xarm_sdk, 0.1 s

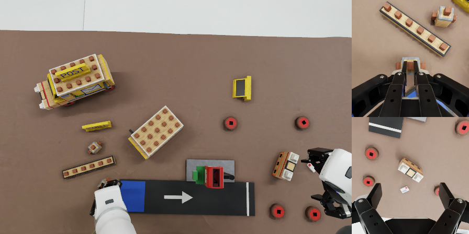R 385 -343 291, 1 0 -100, 98 20 1, 87. L 329 240 67, 30 39 -87, 81 -59 1, 13. Camera 450 10 878, 15 -2 -99, 0 -100 2
right.set_servo_cartesian([385.4, -343.0, 290.8, 179.6, 0.0, 101.2])
right.set_gripper_position(844)
left.set_servo_cartesian([328.6, 239.8, 67.4, 179.5, -29.4, 53.9])
left.set_gripper_position(126)

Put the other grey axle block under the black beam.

right.set_servo_cartesian([385.3, -343.2, 290.8, 179.6, -0.1, 101.3])
right.set_gripper_position(850)
left.set_servo_cartesian([328.5, 247.0, 52.2, 179.8, -29.6, 55.2])
left.set_gripper_position(1)
